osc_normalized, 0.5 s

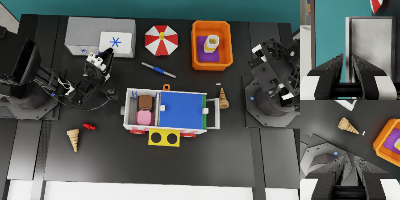R 0 -296 232, 0 17 -98, 86 50 9, 17. L 142 159 95, 86 -52 -1, 0 1 -100, 13. Camera -219 13 791, 26 0 -97, 3 -100 1

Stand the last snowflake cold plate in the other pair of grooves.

[0.000, 0.000, 0.000, 0.000, 0.000, 0.000, 0.42, -0.004, -0.005, 0.172, -0.005, 0.007, -0.002, 1.00]
